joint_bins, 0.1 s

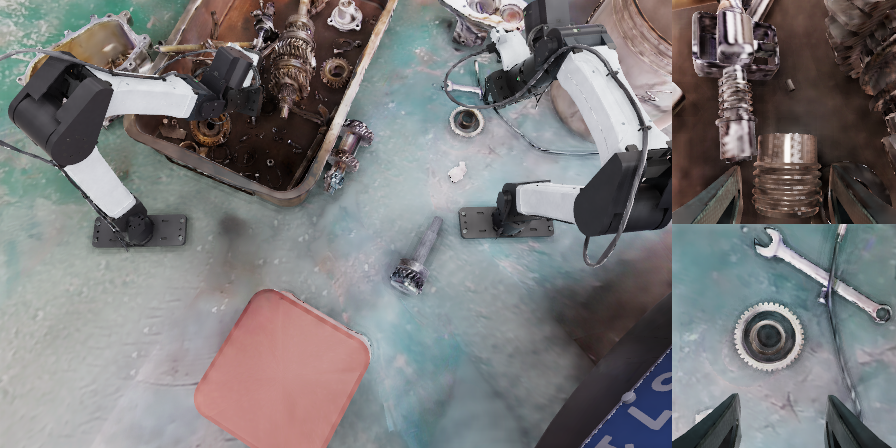R joints 5 67 54 -61 -5 -14, 236 -368 136, 28 10 -96, 34 -94 0, 47. L joints -42 101 47 0 -14 -17, 327 162 27, 59 -21 -78, -34 -94 -1, 50. Camera -240 -30 894, 27 0 -96, -2 -100 -1

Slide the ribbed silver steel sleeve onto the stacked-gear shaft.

128 128 128 128 128 128 118 128 128 128 128 128 128 107
